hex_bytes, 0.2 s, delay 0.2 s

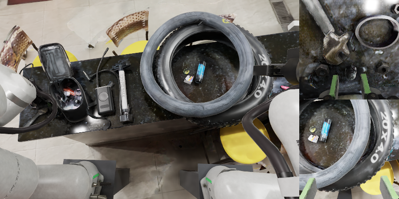R 358 527 272, 2 89 46, 100 -2 -1, 91. L -521 883 294, 5 100 1, -46 1 89, 36. Camera 923, -2 95 32, 100 2 0

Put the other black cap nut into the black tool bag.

8008008008008008000007FD8028318008008009A6
